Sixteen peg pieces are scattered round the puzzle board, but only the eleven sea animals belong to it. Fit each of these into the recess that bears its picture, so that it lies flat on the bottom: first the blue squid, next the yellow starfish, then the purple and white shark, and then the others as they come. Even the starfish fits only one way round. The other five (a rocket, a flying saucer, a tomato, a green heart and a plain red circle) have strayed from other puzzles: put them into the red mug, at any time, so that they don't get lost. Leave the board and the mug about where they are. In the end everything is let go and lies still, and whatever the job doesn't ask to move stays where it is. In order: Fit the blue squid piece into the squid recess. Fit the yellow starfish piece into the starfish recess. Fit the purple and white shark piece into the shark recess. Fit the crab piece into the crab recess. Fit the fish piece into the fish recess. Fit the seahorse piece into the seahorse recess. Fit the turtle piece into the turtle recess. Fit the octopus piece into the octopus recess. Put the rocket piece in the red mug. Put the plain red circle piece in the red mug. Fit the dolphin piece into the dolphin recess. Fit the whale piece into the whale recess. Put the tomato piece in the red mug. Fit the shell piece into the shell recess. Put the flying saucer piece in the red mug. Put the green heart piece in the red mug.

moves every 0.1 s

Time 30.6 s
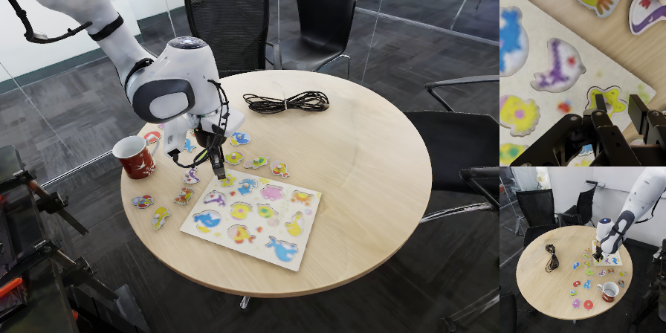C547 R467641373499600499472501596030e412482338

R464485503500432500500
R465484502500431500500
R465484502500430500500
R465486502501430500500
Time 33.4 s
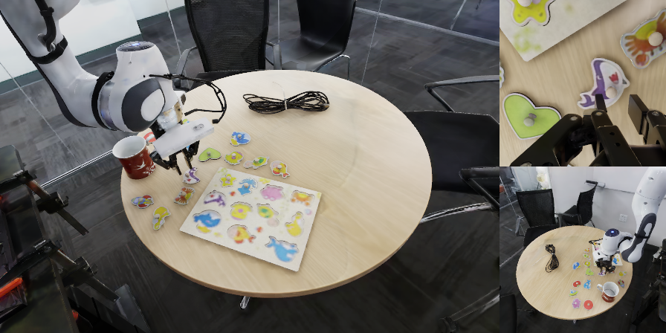C547 R441642379500600501419500441030e417479331

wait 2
R501505500
R501509500
R501514500
R501518500
R501519501
R503519503
R505516505
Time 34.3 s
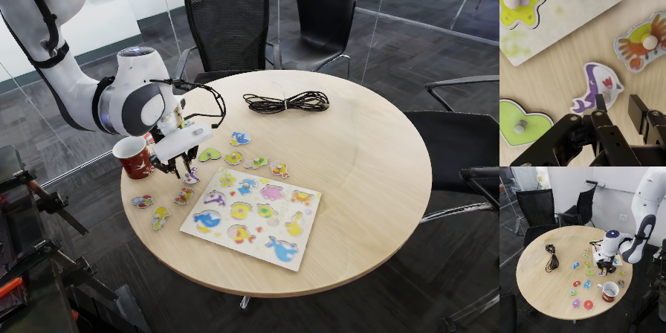C547 R440644377499600500419499441030e417480332

R506514506
R506512507
R506511507
R506511507
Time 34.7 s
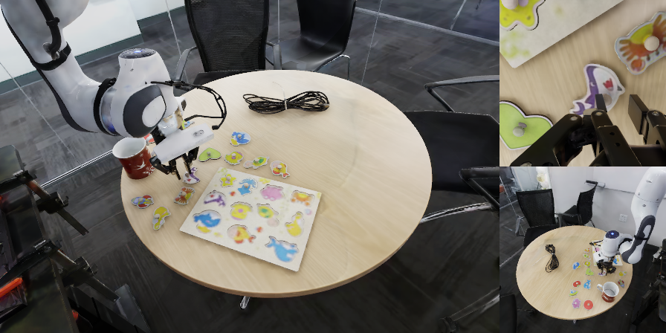C547 R440645378499600499419499441030e417481332

R505511507
R504510506
R503508504
R502505503500500499470
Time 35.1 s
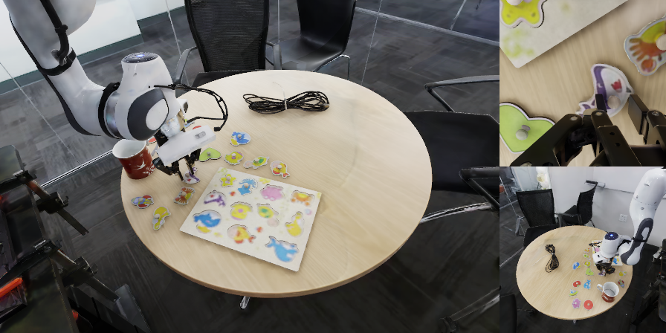C547 R441647379500600500419500441030e417484333

R501501501500500500470
R501499500500500500473
R500499498499500500484
R499495498499500500488
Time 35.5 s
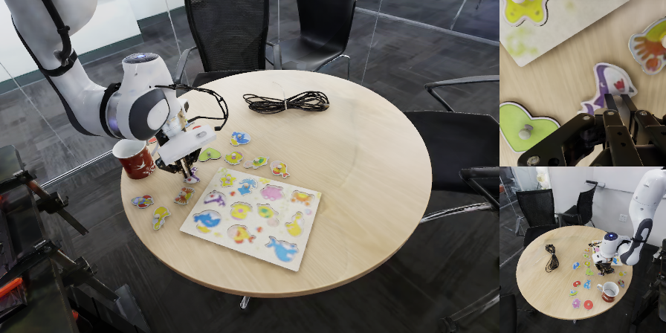C547 R442647380501600500419501441012e417484333

R499491498499500500488
R500478497499501500488
R500465497499502500490
R504461492499514500490
R505460485499526501490
R509468475498544501490
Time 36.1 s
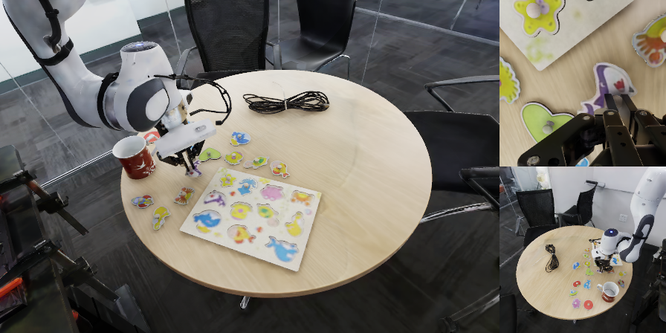C547 R446641381503600502411503455012e416480333

R512476467498556501490
R514483464497564501490
R515486465497568501490
R514489469498570500490
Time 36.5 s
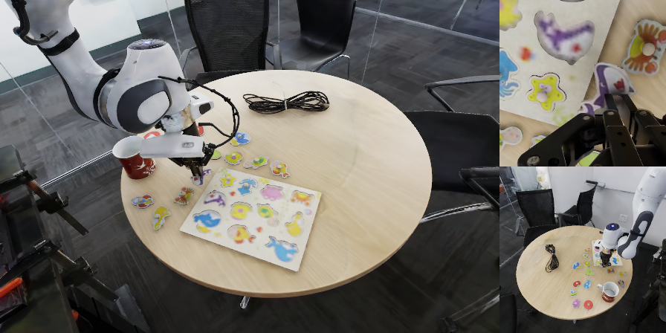C547 R453639372503600499402503517012e415477332

R514490470498570500490
R514494470497571501490
R514497470497571502490
R514503471497569503490
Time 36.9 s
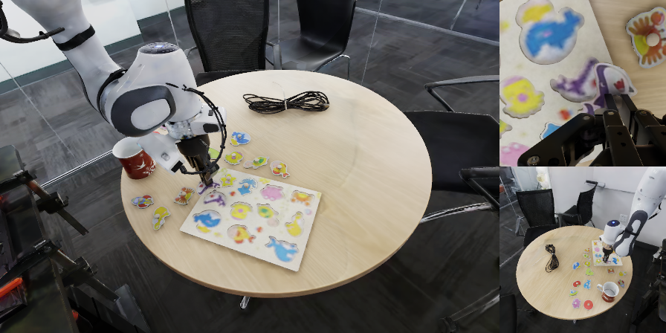C547 R460639363502600496438505578012e413477334

R515508474497566503490
R511512481498553503490
R507514487499541503490
R500512493499525504490
